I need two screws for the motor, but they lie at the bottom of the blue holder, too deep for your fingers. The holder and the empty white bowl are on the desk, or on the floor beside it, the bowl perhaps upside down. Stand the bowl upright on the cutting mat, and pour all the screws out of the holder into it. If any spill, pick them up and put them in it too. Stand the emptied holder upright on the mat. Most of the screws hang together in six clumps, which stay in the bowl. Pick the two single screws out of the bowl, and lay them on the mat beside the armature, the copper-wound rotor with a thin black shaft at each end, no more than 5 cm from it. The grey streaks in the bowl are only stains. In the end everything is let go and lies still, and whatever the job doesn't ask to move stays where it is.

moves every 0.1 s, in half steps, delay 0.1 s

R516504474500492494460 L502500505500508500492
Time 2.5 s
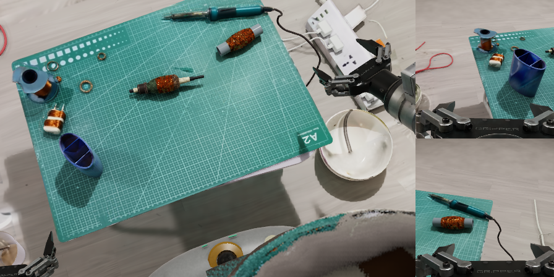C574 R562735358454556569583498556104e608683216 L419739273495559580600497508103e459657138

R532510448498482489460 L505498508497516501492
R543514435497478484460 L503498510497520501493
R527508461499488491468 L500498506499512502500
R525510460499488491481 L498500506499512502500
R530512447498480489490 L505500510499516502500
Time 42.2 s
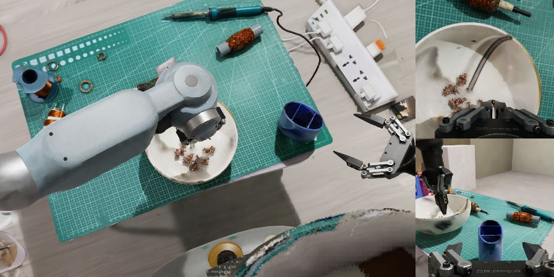C574 R566740318418531548551501586085e632661211 L503756320511599506586488549005e422655268

hold
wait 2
L483468528
L469438555
L458440578505502504496
L459462575508506507496
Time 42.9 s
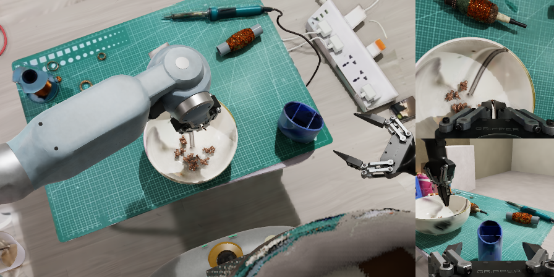C574 R566740318418531548551500586085e631662211 L499749326511599506587488548005e421653270

L466480558506506507496e507490511
L469488561506508507496e510494512
L465496564507510509496
L465500566509512510496
L462498567509512510496
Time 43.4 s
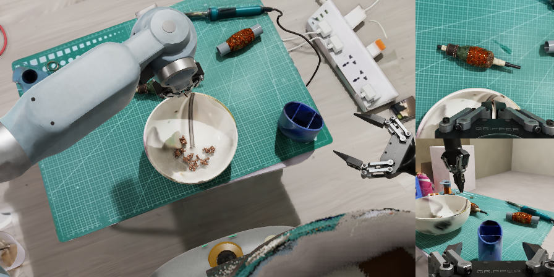C574 R566740318418531548551500586085e631662211 L490745341505599511591491540005e423648273

L460500566508512512496
L462498567507512511496
L463508565507512509496
L460516568509510510496
L468516546505506508496
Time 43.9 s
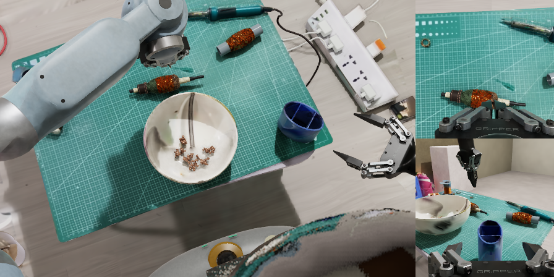C574 R566740318418531548551500586085e631662211 L482746357498598518596496529005e427645278

L483536528502504505496
L491558518
L491560507499502502496
L493564502
L497568501
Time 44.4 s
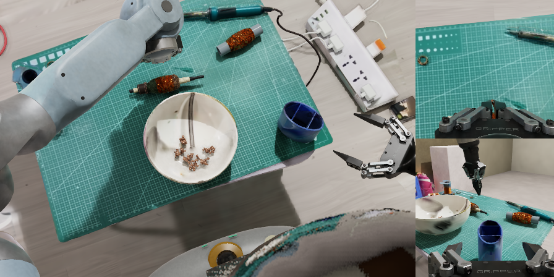C574 R566740318418531548551500586085e631662211 L478757363496598520597499525005e433648280

L500576496
L497554497
L496532499
L497514501
L500506500e504494506
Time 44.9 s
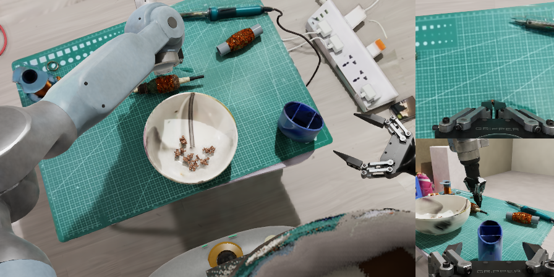C574 R566740318418531548551500586085e631662211 L478769363496598520597499525005e438653280

L502500501502500501514e502492507
L500496504502500501511
L503498503500500500508
hold
hold
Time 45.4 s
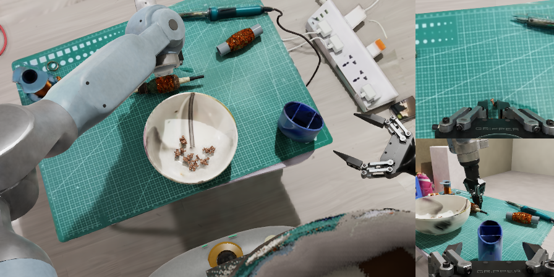C574 R566740318418531548551500586085e631662211 L477770363495598520597499525014e438652281

hold
hold
L500458500
L500416500
L503392503
L507394498
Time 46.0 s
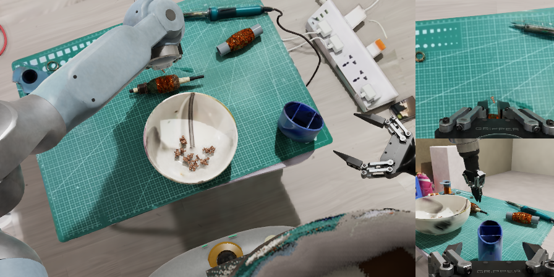C574 R566740318418531548551500586085e631662211 L477760363495598519597500526014e434648281

L521422474497494497500
L528446455495488496500
L534476438491486495500
L534492432491486495500
L531500435491486497500
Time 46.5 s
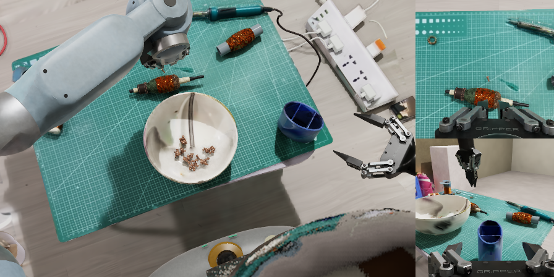C574 R566740318418531548551500586085e631662211 L482745354496599515594499535014e427643279

L533502433491486497500
L533500433491484495500
L531502433491486495500
L531504433491486497500
L534504432491486497500
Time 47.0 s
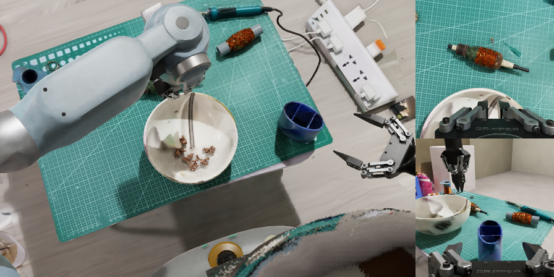C574 R566740318418531548551500586085e631662211 L490745338497600507588499548014e425647276

L531504435491486495500
L528512436493490495500
L528520438494492498500
L526524441494494498500
L514516463
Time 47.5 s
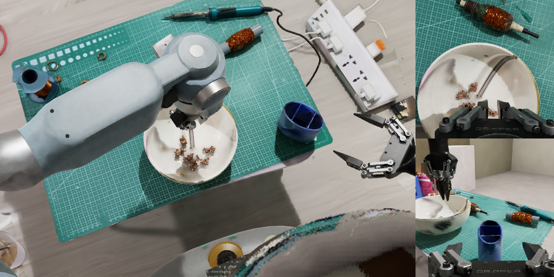C574 R566740318418531548551500586085e631662211 L498748323500600501583499556014e424652273

L509516471
L508518473
L511522470
L509518476
L507514481
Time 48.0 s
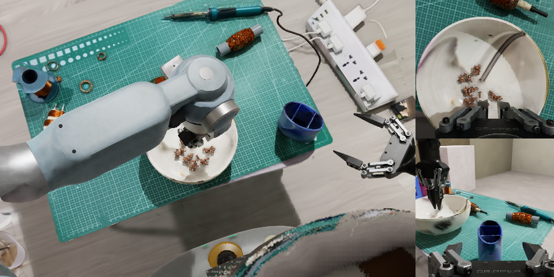C574 R566740318418531548551500586085e631662211 L501752316501600500582499557014e425655271

L506512483e501496503
L504512484e500494504
L502510488
L507508488
L506506489
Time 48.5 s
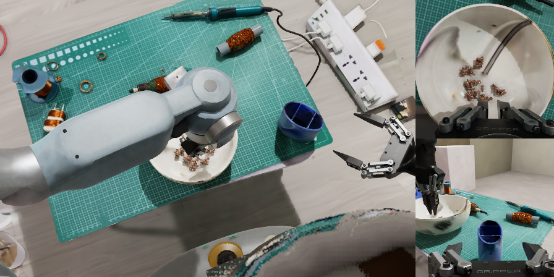C574 R566740318418531548551500586085e631662211 L502754313500600500582500557014e425655271

L505506491
L501504496
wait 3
L482524502499500502495
L465548508499500504500
L462548505
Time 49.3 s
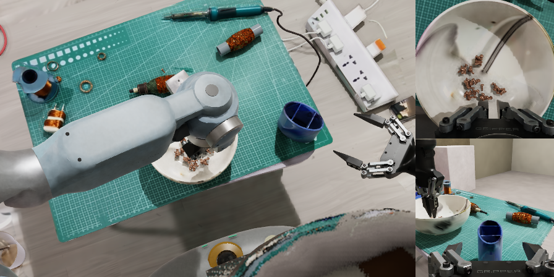C574 R566740318418531548551500586085e631662211 L502757312500600500582499557012e425656271

L475540504
L491538501
L494532498
L497520497
L498508499
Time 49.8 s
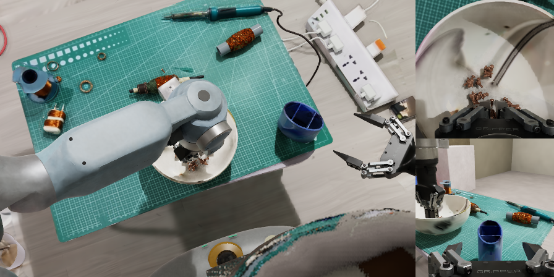C574 R566740318418531548551500586085e631662211 L497766313499600500582501557009e426658269

L500504500
L498504499499500502492
L498504499499500502492
L498504499
L498504499
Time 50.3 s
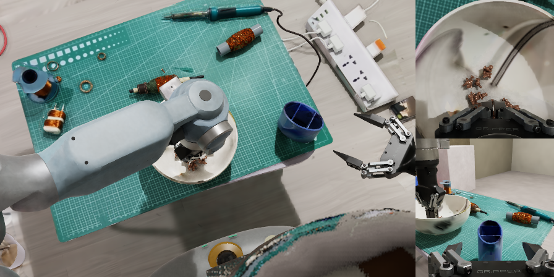C574 R566740318418531548551500586085e631662211 L498767313499600500582501557004e426658269

hold
L498458499
L498414499
L502428507
L503470510e493496497
L498496499e498508493
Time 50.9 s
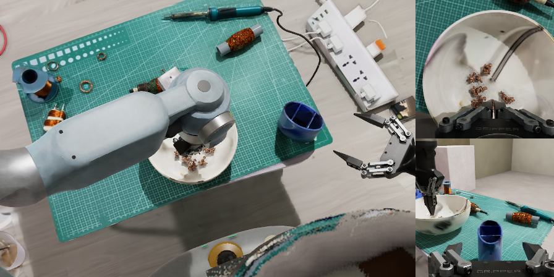C574 R566740318418531548551500586085e631662211 L498756313498600500582502557004e424655270

hold
hold
hold
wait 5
L492468533
L482436566
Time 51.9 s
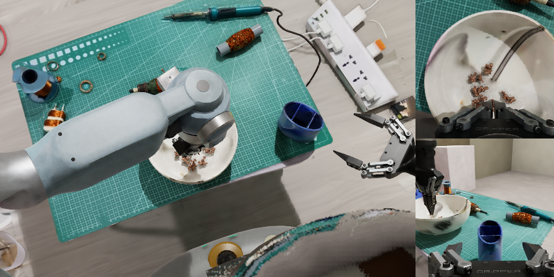C574 R566740318418531548551500586085e631662211 L497755313498600498582502557004e424655270

L479440590506508500497
L482464583508516501497
L484482565506516502497
L483490568510518502497
L483498575512522502497
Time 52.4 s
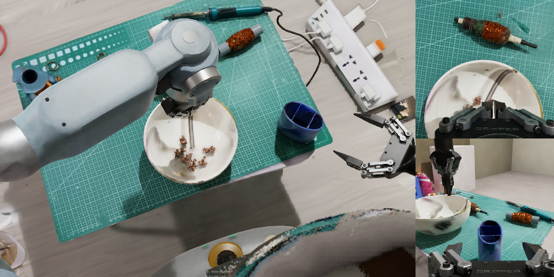C574 R566740318418531548551500586085e631662211 L493745330498600503588500547004e425648275

L480502571509522503497
L480500571509522503497
L479500573509524503497
L480500571509522503497
L480504571509522503497
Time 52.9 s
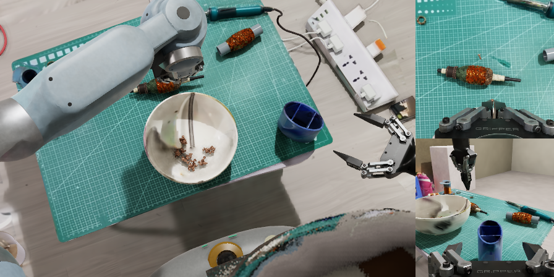C574 R566740318418531548551500586085e631662211 L488745348498599512596499527004e427644279

L478508571509524503497
L479508561509520503497
L486532544506512502497
L493558531504510501497
L494556517502506501497e527504512
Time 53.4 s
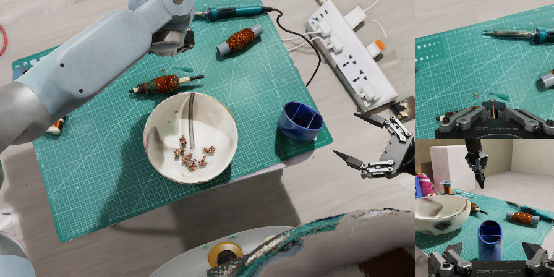C574 R566740318418531548551500586085e631662211 L485749363499598521600499510004e432642283

L492560504e526508510
L493566506
L498578499
L498556493
L497536497
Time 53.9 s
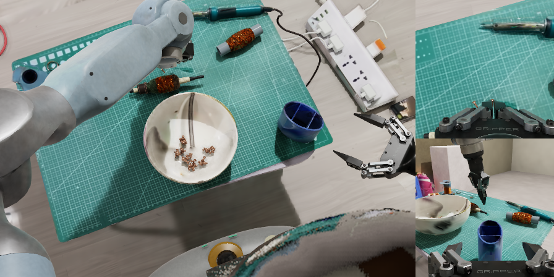C574 R566740318418531548551500586085e631662211 L484765364499598521600499508004e439647284

L499528504
L502522501
L501510498
L502502501500500500514
L502502501500500500511
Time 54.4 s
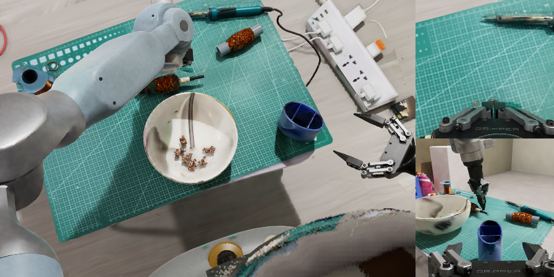C574 R566740318418531548551500586085e631662211 L483770364499598521600499508005e441650284

L502500501500500500508
hold
hold
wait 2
L500460500
L500418500
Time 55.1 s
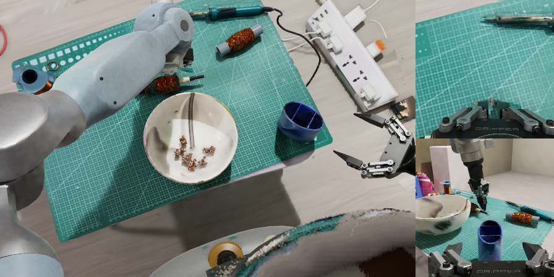C574 R566740318418531548551500586085e631662211 L484769364499598520600499508013e441648284

L502390507
L505390504
L508400484e453440500
L505404470e449440494
L503412452502502501540
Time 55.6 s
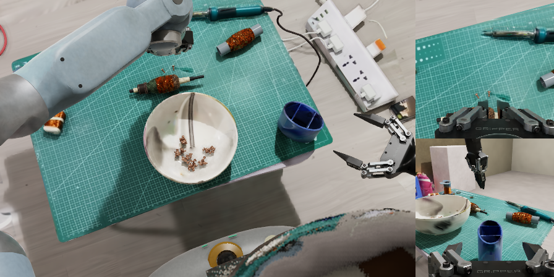C574 R566740318418531548551500586085e631662211 L484745362499598520600499509013e430637284

L506418438502502501540
L509450459500504500540
L509480488501504498540
L500496500500500500540
L497498501500500500538
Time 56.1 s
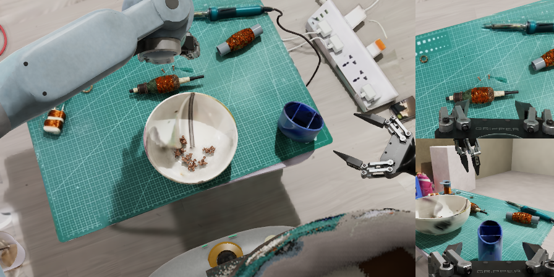C574 R566740318418531548551500586085e631662211 L485733353499598520600499508073e422630281

L497498501500500500522
L499498502500500500510
hold
hold
hold
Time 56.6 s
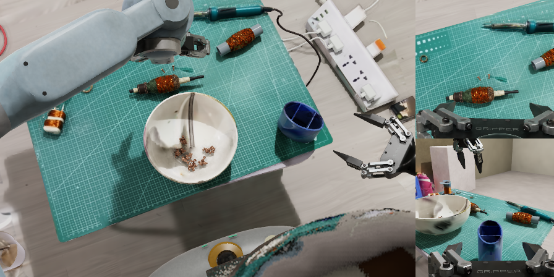C574 R566740318418531548551500586085e631662211 L485733353499598520600499508103e422630281

hold
hold
hold
hold
hold
